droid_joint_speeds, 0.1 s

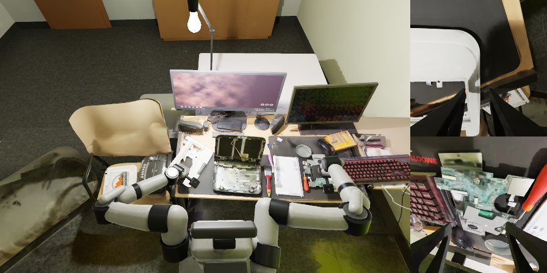R joints -13 108 -18 -108 -93 -50 -8, 354 -564 86, 23 -36 -90, 6 93 -35, 73. L joints -52 70 -71 -132 -33 26 -74, 356 191 40, 7 14 -99, -85 52 1, 31. Camera -130 43 1156, 57 0 -82, -2 -100 -1

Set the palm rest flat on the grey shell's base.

[0.00, 0.00, 0.00, 0.00, 0.00, 0.00, 0.00, 0.19, 0.01, 0.01, -0.02, 0.00, -0.01, 0.00, 0.01, 0.65]
